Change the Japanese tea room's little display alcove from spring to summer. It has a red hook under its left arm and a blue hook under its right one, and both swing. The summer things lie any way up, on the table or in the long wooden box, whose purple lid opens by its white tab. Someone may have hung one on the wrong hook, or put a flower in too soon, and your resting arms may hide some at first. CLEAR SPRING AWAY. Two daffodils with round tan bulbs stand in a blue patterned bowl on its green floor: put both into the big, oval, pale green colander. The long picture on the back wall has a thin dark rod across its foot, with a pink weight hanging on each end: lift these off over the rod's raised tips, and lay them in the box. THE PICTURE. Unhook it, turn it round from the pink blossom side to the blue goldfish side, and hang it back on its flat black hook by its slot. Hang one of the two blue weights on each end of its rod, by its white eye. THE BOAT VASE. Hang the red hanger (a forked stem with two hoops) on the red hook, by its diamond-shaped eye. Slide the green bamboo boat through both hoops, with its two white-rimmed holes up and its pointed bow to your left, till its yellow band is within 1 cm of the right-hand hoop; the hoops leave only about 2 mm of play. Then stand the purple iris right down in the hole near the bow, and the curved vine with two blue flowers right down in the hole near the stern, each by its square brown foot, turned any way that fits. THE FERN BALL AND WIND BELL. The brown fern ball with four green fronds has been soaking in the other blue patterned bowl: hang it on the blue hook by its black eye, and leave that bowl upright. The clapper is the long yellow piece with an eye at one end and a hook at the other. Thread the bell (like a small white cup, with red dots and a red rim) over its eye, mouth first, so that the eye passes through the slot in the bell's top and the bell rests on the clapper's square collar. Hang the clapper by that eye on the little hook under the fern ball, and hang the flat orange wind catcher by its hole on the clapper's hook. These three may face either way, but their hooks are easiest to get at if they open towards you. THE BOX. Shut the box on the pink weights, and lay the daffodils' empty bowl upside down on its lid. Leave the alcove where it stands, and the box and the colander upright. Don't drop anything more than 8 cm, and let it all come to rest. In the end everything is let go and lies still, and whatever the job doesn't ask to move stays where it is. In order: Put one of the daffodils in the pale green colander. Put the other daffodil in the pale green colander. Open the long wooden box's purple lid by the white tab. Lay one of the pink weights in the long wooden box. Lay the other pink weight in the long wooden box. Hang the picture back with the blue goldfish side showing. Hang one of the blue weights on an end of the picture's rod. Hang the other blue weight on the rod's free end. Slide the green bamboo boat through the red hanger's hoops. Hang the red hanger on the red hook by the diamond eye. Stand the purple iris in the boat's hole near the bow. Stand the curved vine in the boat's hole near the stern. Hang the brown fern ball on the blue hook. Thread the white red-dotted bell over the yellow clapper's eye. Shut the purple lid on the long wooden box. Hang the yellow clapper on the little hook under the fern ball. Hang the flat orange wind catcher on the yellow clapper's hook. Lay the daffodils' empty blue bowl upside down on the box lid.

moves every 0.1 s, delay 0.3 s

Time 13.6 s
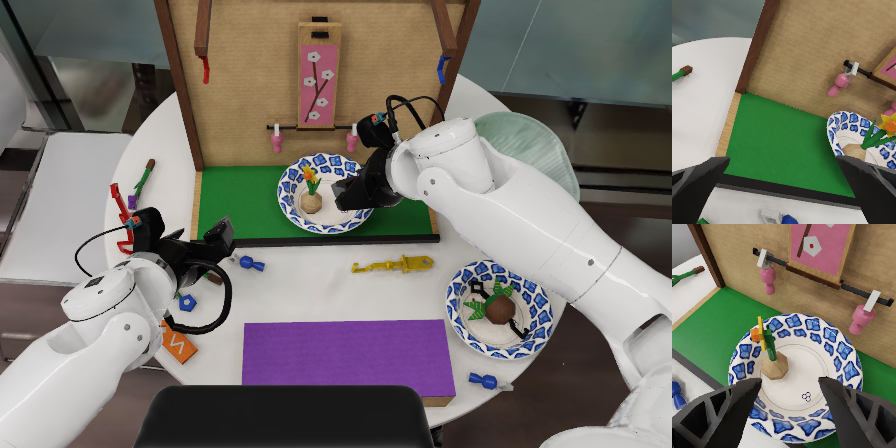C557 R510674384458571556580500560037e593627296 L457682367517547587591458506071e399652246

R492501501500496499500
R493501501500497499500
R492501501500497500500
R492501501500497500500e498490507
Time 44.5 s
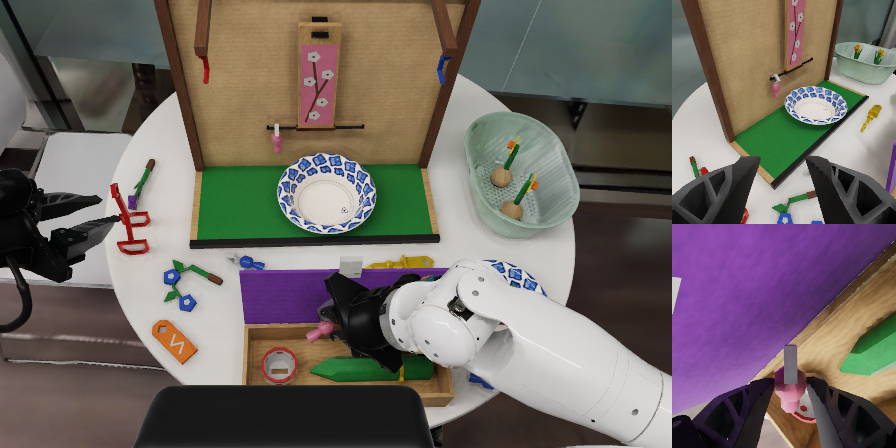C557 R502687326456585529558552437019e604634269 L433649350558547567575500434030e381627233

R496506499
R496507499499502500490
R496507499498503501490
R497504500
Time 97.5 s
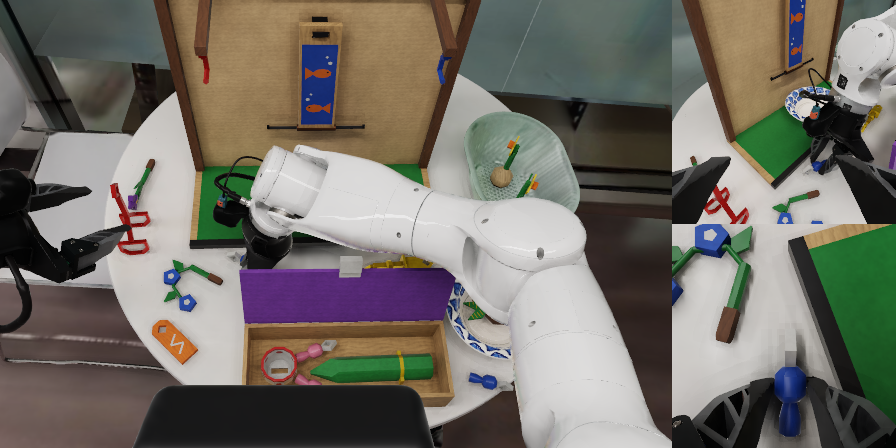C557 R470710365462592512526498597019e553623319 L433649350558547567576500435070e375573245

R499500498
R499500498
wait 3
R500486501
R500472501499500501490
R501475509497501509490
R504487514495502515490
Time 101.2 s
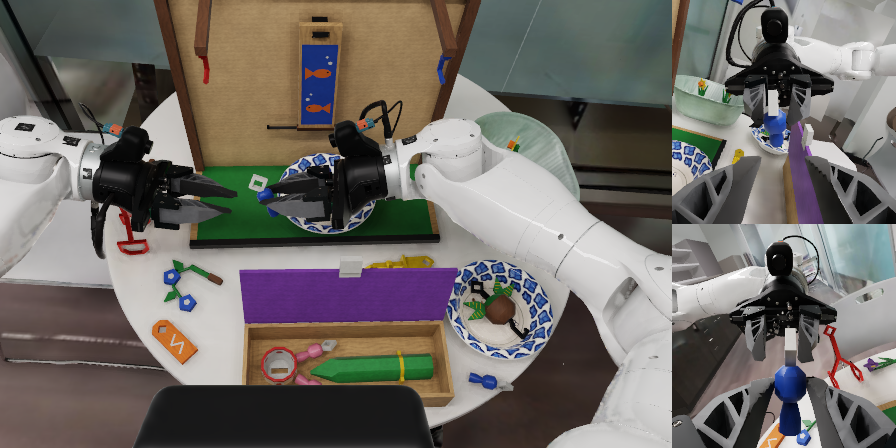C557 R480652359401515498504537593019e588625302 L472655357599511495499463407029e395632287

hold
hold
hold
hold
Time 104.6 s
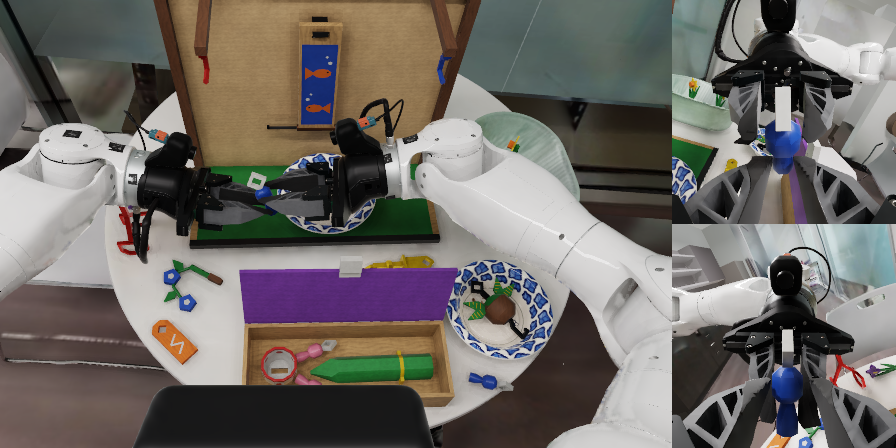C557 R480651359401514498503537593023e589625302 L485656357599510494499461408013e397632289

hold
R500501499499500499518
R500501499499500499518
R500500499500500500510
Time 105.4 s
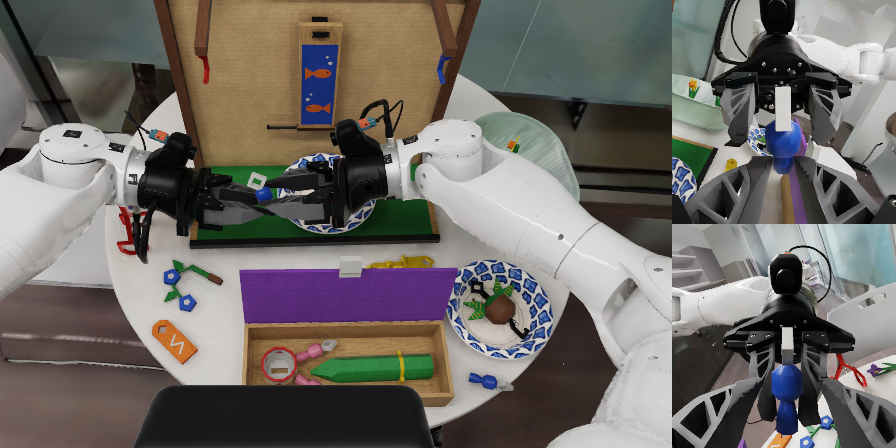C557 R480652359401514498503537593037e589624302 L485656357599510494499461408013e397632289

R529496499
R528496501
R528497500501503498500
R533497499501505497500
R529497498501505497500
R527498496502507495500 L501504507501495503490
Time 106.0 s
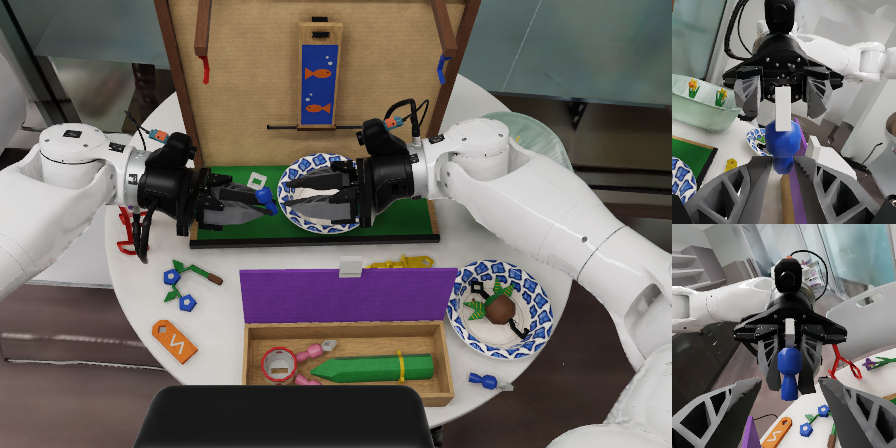C557 R491650359401515499505537593037e595622298 L485656357599510494499461408013e397632289

R531499494503510493500 L503508515502489506490
R528499495502508494500 L503506513502490506490
R527499494502508494500e517490472 L502506512502490505490
R532499494503511493500e518486466 L501508516502488506490
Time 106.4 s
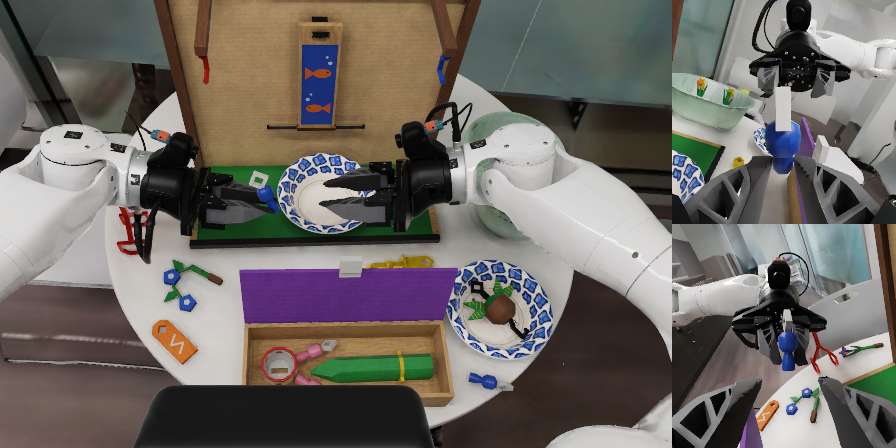C557 R504650359403522512519532593037e603617288 L485658360599515503508462408013e396632288

R528499494503509494500 L500507512501490505490
R527499494502508494500 L500505512501490504490
R531499494503510493500 L498508516501488505490
R528499495503509494500 L498507512501490504490
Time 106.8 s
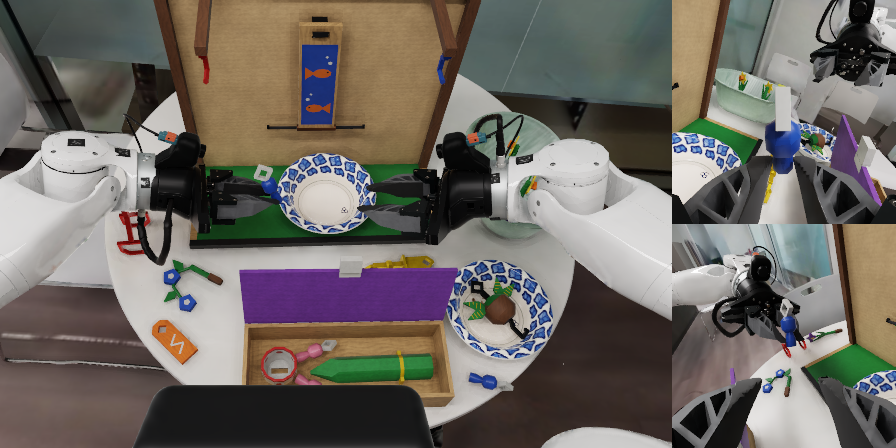C557 R517650357408530526534526590037e611611276 L486662366596523518525465410013e394633285

R526500493502509494500 L497508513501490504490
R531500494503510493500 L496510516501488505490
R528500494502508494500 L497508513500490504490
R527500494502509494500 L496508513500490504490
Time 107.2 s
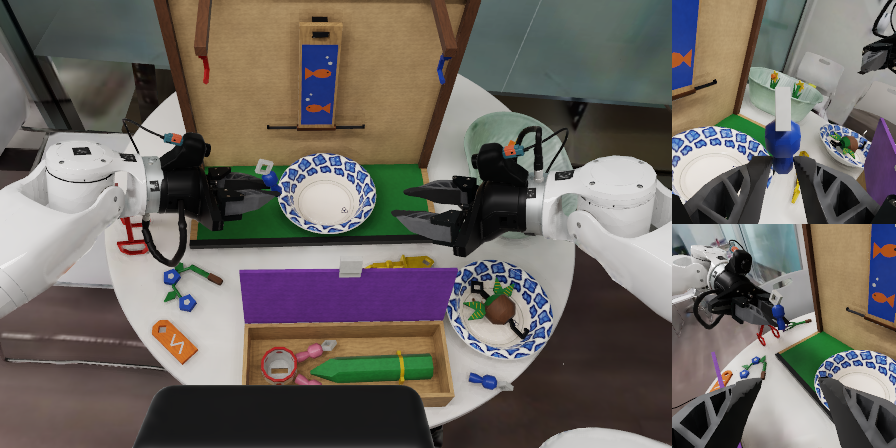C557 R529650356416537540549519585037e615602265 L485666372589529534542469415013e393634282

R531500494503511493500 L494510517500487504490
R527501494502509494500 L496508513500489503490
R527501494501508494500 L496508512500490504490
R532500494502510493500 L494509516500488504490
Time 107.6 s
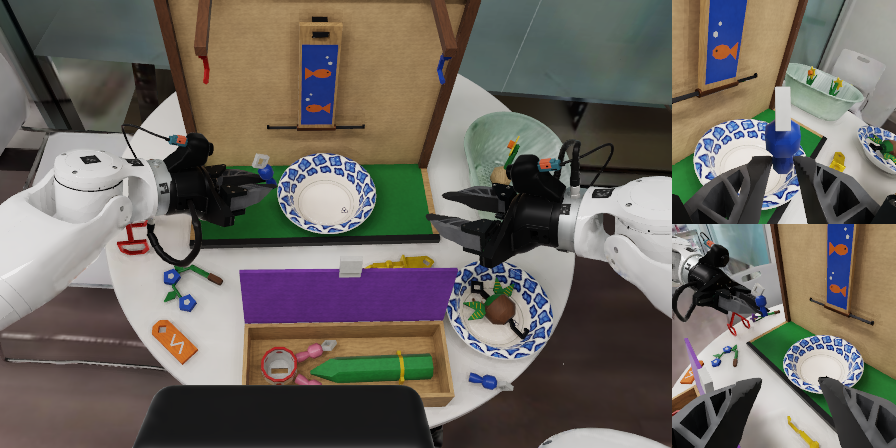C557 R542649355427542554563509578037e616593255 L482670379580535549559473424013e393635281

R528500495502509494500 L496508513500490503490
R511501495501504498500 L494510515499488504490
R501501497e499493500 L492512520499484505490
Re499495502 L493513521499483505490
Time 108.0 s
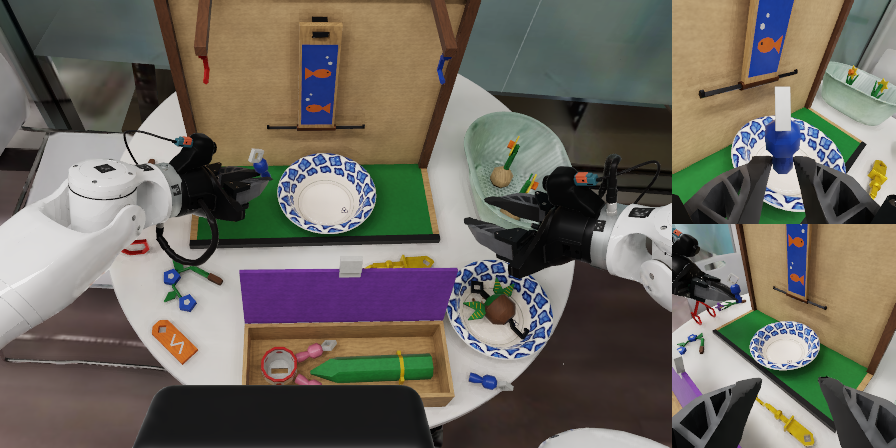C557 R554649353439547564573500569037e615586247 L480674385569539561572476434013e396638280

L493513521499483505490
L493512521500483506490
L493513521499483506490
L496512521499483505490
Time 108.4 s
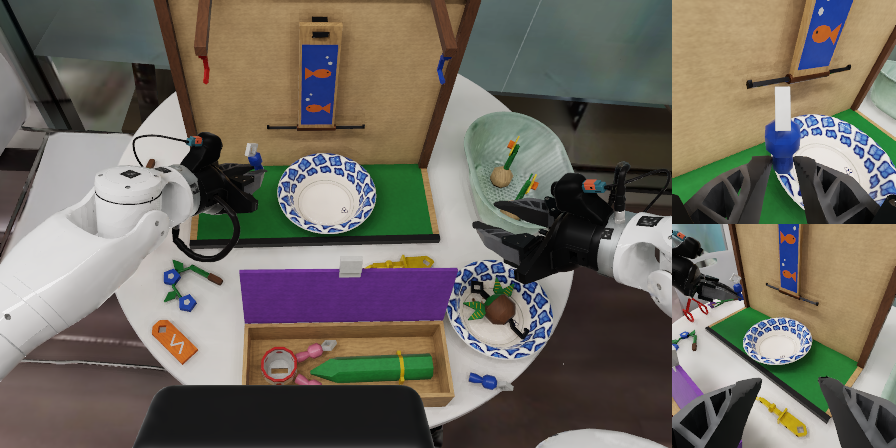C557 R555649352440546565573500568037e615583245 L476679392551545574586481452013e400642281

L497509521500484505490
L500504513500491503490
L501503511500492503490
L499505514500489504490
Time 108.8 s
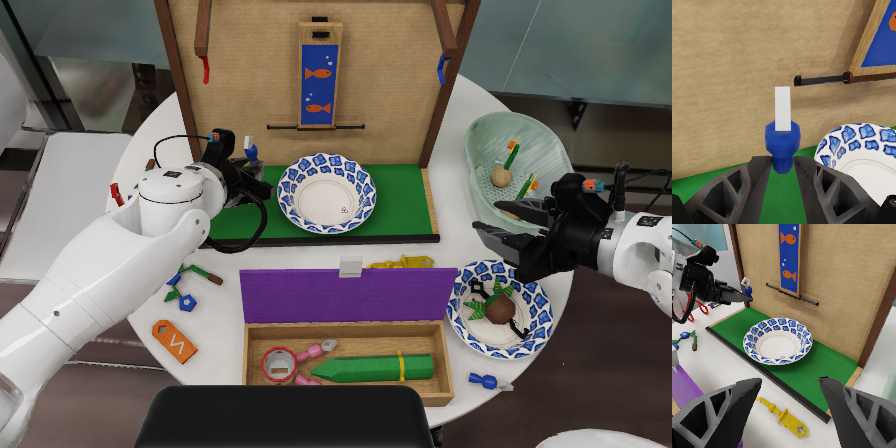C557 R554649352440546565573500568037e615583245 L473685402524549584597490478013e411648285

L504504512500490503490
L501503508500494503490
L501502506501495502490
L501501507501494502490
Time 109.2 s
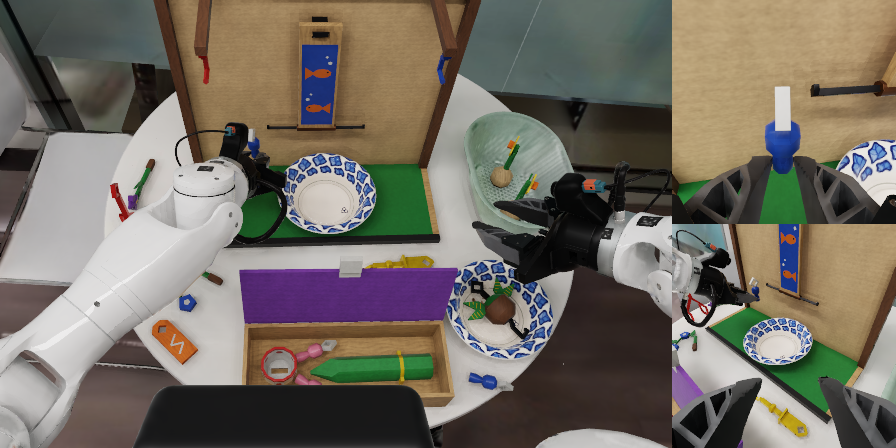C557 R554649352440546565573500568037e615583245 L473686407510550586599494492013e419650288

L504501506500495502490
L502500506500495502490
L501501506500495502490
L502501506501495502490
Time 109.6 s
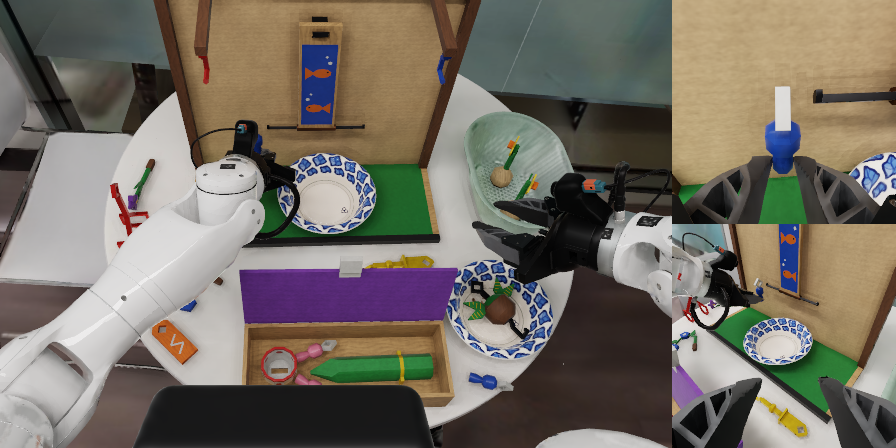C557 R554649352440546565573500568037e615583245 L474687409502550587600497499013e425650291

L502501504501497501490
L501501502
hold
hold
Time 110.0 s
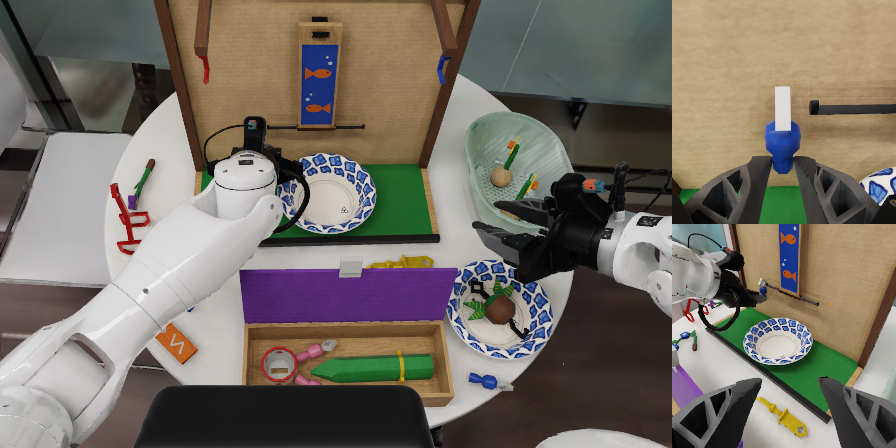C557 R554649352440546565573500568037e615583245 L475688411496550587600499505013e430650293

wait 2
L502500500499500500490
L504500500498500500490
L504500500497499500490
L504500500497499500490
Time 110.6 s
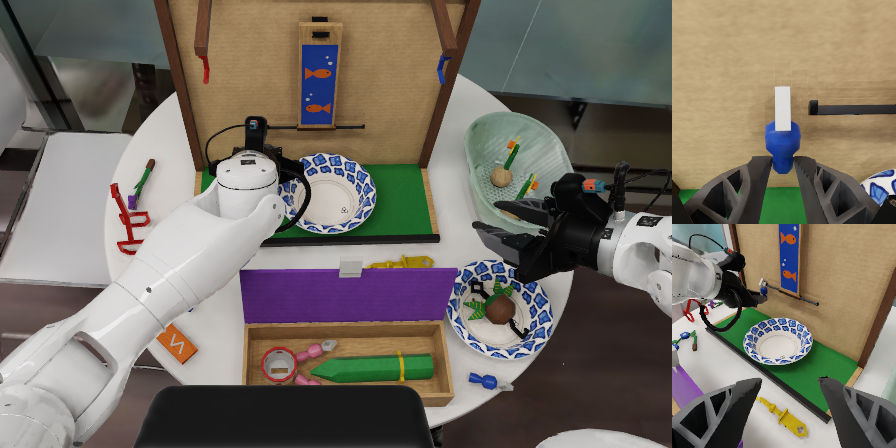C557 R554649352440546565573500568037e615583245 L475688412496550587600500505013e431650293

L506500501
L506500501
L507500500
L507500500
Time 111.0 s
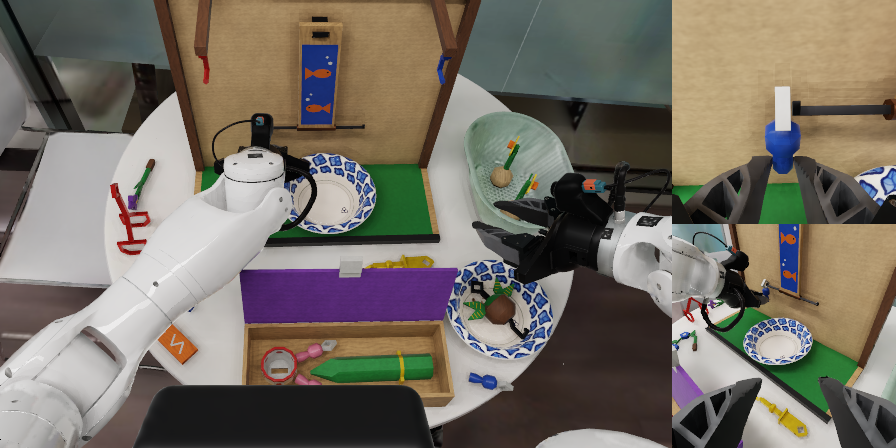C557 R554649352440546565573500568037e615583245 L478688412495553585600500506013e433650294

L505500500
L504500501
L505500501
L505500500
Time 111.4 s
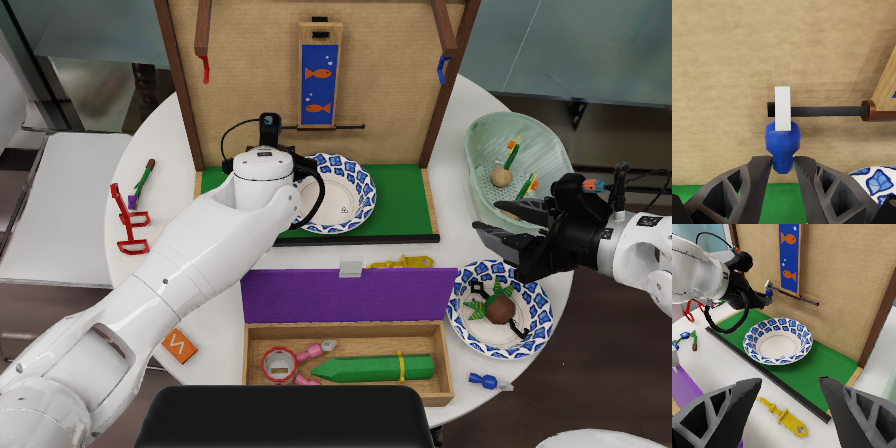C557 R554649352440546565573500568037e615583245 L480688412496553585600500506013e435649295

L501503500
L499506500
L499505500
L500503499
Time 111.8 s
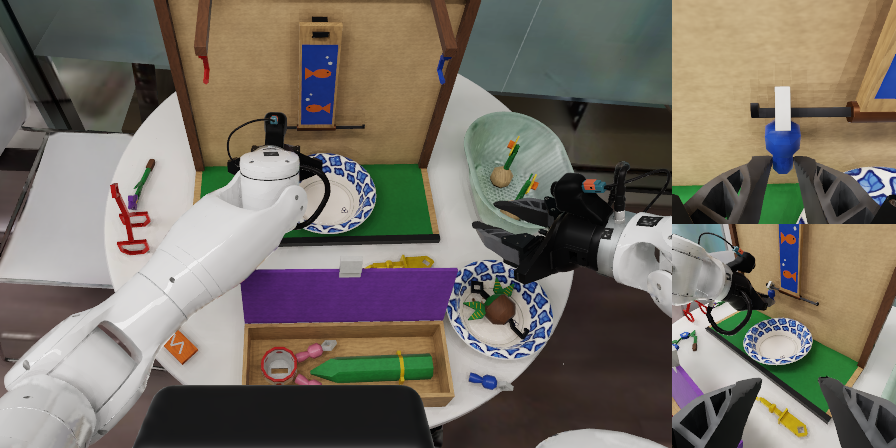C557 R554649352440546565573500568037e615583245 L482688412495553585600500506013e436649296

hold
hold
hold
hold
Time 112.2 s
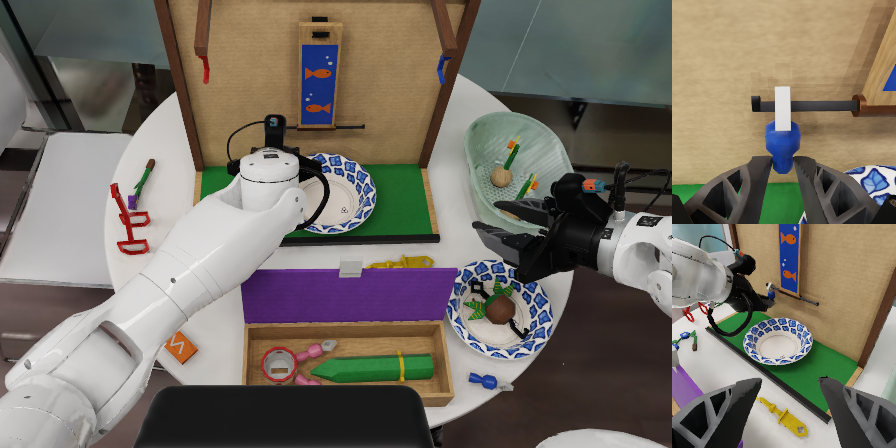C557 R554649352440546565573500568037e615584246 L482689412495553585600500506013e436649296

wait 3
R505514498499496499500 L500500500500500500516
R510528496498491498500 L500500500500500500516
R514536496497490498500 L500500500500500500512
R510522498498495499500
R511520493499495500500
R513525487499491502500
R518533485498490502500
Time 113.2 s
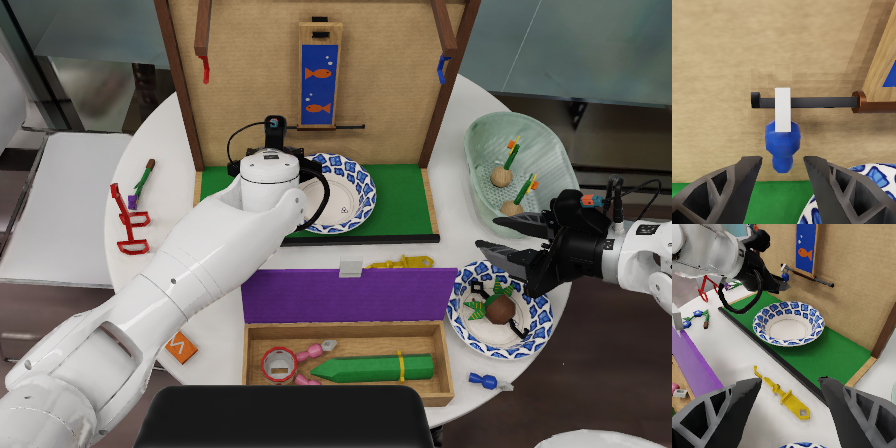C557 R558660351434549556565500576037e616588250 L482689412495553585600500506027e436649295

R513521491499494501500
R513518488499495503496 L501494492
R514520481500492505500 L501489483
R518527477499492505500 L500487480
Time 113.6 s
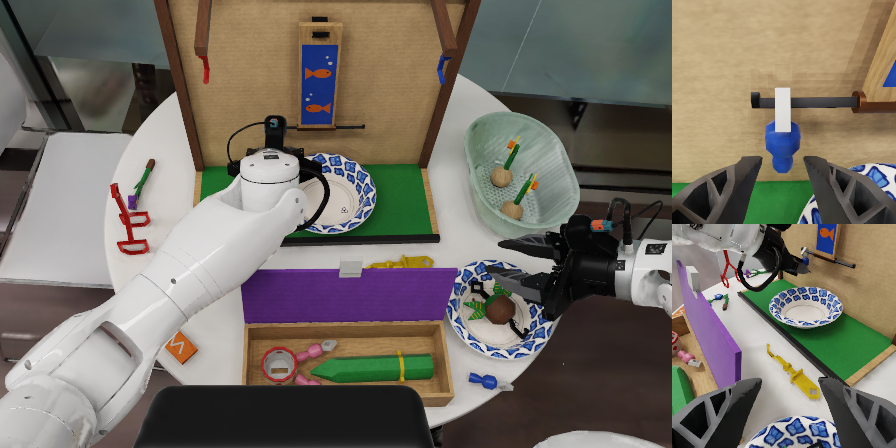C557 R563669346426548547555502584037e616592254 L482689412495553585600500506027e436650295

R512517486499495503500 L499491487
R512515484500495503500 L494490486500503500500
R514516477502493506500 L487487481500505500500
R518522472501493506500 L483484478501505500500
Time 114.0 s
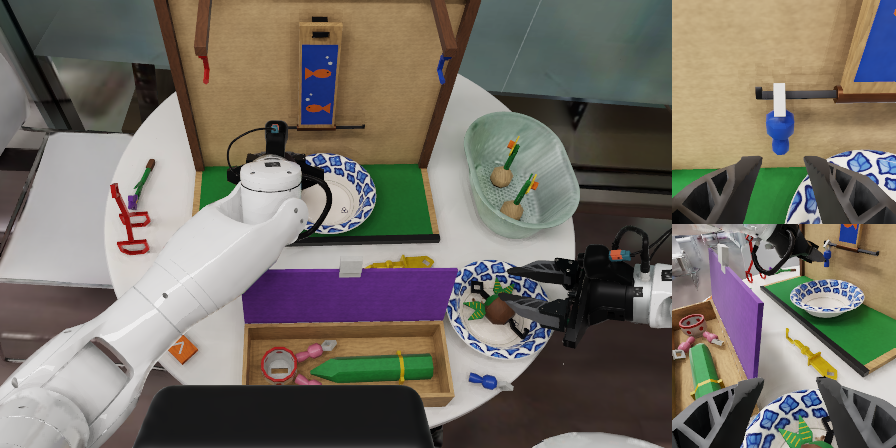C557 R568677338418543538545506589034e616596257 L483685405495553585600500506027e432652291

R512515483500496503500 L490488486501504499500
R510514483501497503500 L487488486501505499500
R511515477503495505500 L481486481501508500500
R514522471502495504500 L475484478501509500500
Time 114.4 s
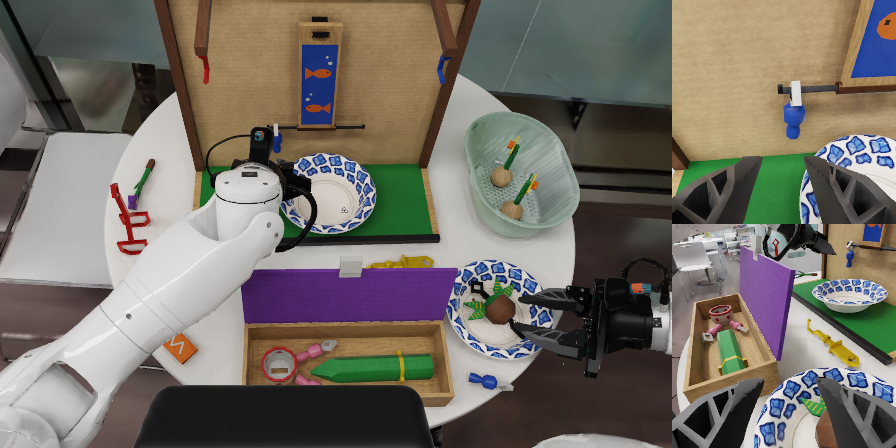C557 R573682329412535531536507593034e616600259 L478680398501552585600500499027e423653285

R510515481501497503500 L483488485501507500500
R508517482502498501495 L483487486501506500500
R508520479505498500495 L481486480501509499500
R508525473504497499500 L475483478501509500500
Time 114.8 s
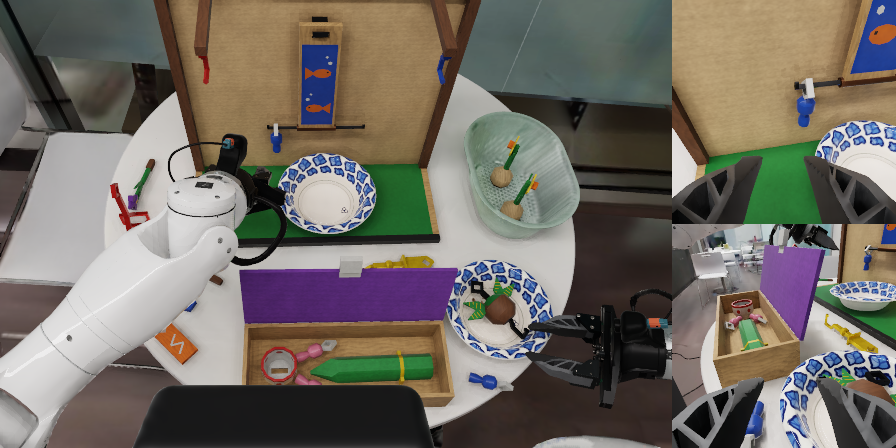C557 R577688320408527526529505596034e615605261 L471675390511551585599500487027e409651278

R505517482503498499500 L482488485501506500500
R502518489503500496500 L483487485501506500500
R500522492504501493500 L480486480501509500500
R498523491505502492500 L475482479502509500500
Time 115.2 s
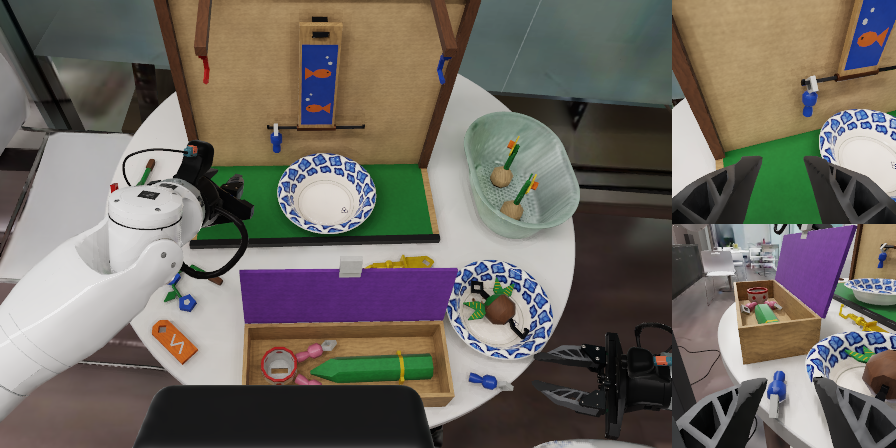C557 R580695312407526525526498597030e615609261 L463670382521550584597499476027e396644271

R497514495504502495500 L482489485501506500500
R498505498 L483489485500506501500
L480486480500508500500
L475482479502509500500
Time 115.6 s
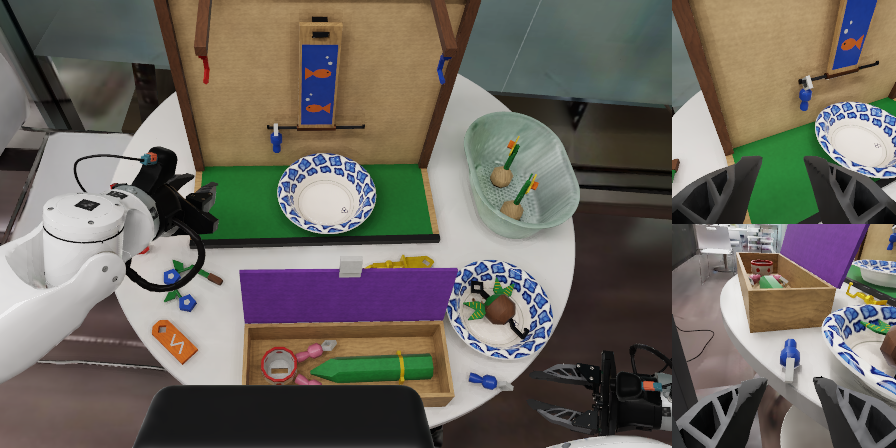C557 R580703309410533529527490596030e615612257 L456665374531549581593499464027e384632262

L483489485501506501500
L482490485500506502500
Re499505495 L480486479501509500500
Re499505494 L475486480501509501500
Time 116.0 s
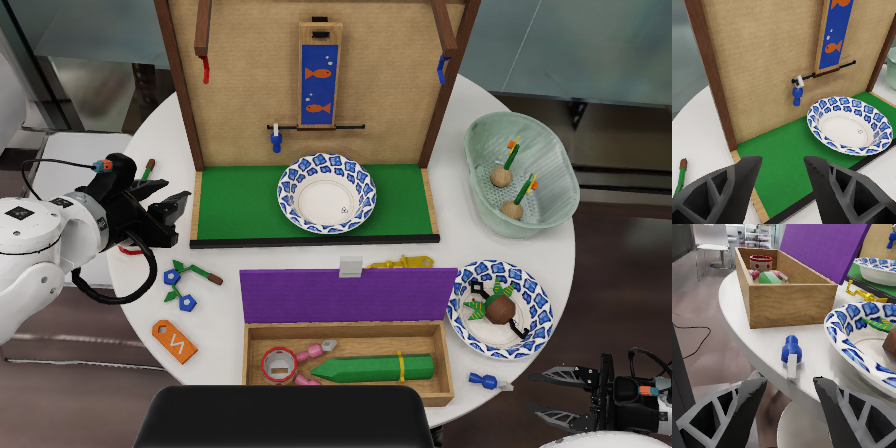C557 R580703309410533529527489596030e615612255 L448660367540549578589499454027e375612256

L483494484499507502500
L484496486499505503500
L486494487500505501500
L486493489501504501500
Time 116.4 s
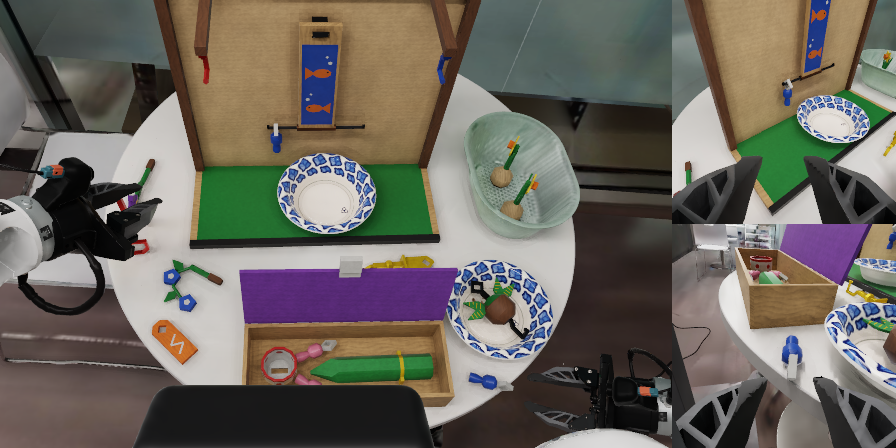C557 R580703309410533529527489596030e614613254 L442654359550547572583499444027e373585253

L488495491500503500500
Re499505495 L491496493
Re498506493 L492496496500502501500
L494497496
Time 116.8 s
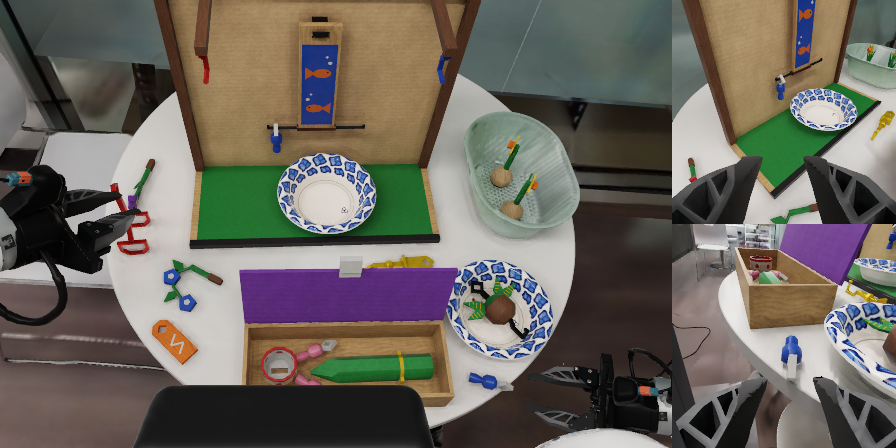C557 R580703309410533529527489596030e614613253 L437651353555547569578499438027e376572252

L493497497501501500500
L494497496500502500500
L494497497
L495496498501501500500
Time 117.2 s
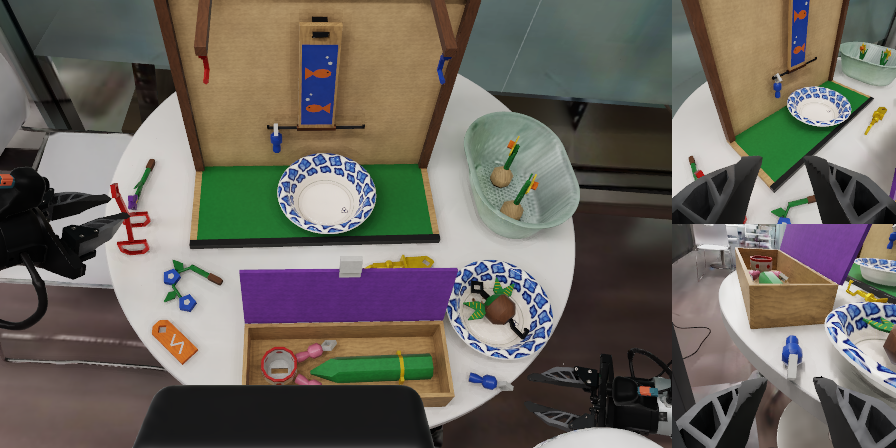C557 R580703309410533529527489596030e614614252 L435650351557547568577500436027e377568251

Re498506494 L497498499
Re498506494 L497500500
hold
hold
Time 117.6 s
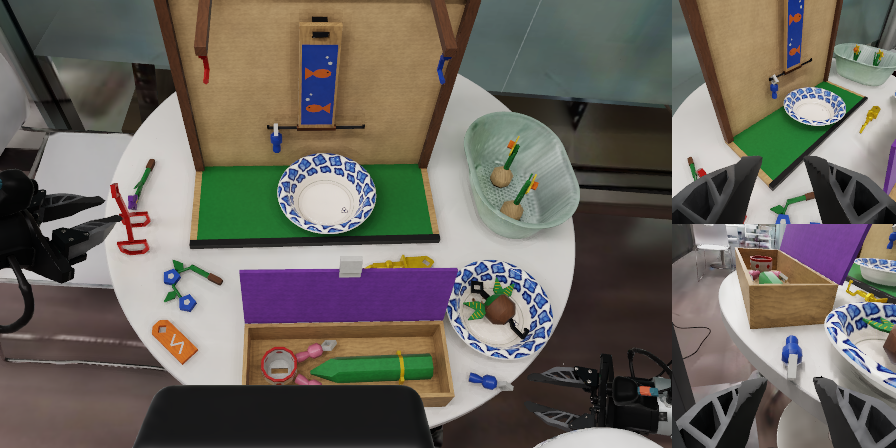C557 R580704309410534528527490596030e614615251 L434649350558547567575500434027e378566250

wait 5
R491503504495501499500
R483506507491502498500
R481504508493502499500
R487502506495502500500
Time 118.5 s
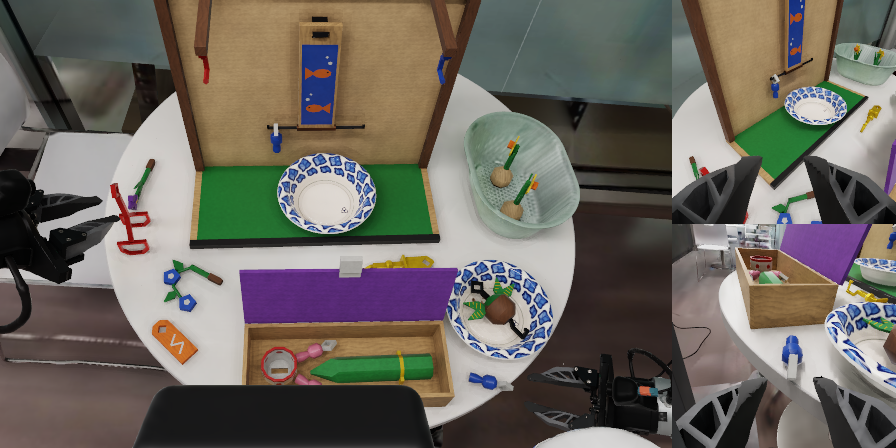C557 R579705309411535529528493596030e614616250 L433649350558547567575500434027e378566250

R490502504
R491503504
R491503504e497509494
R492502503e497508493
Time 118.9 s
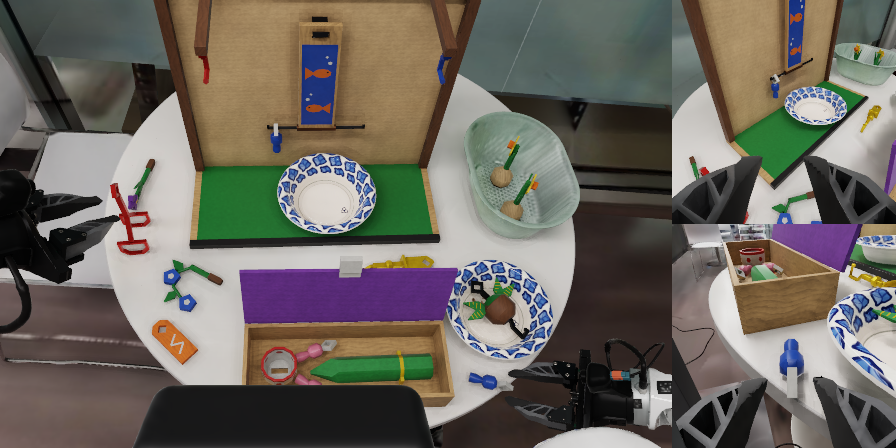C557 R573706312412539528530500595030e614615250 L433649350558547567575500434027e378566250

R493501503
R494502503
R494502503499500500500
R494502503
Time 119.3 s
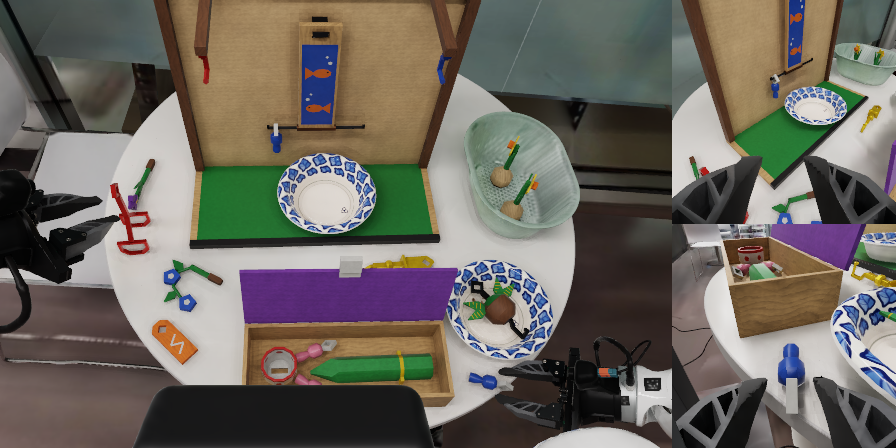C557 R569707312412539528530500595030e613618249 L433649350558547567575500434027e378566250

R496501502
R499500501
R500499501501501500471
R500500501501501500471
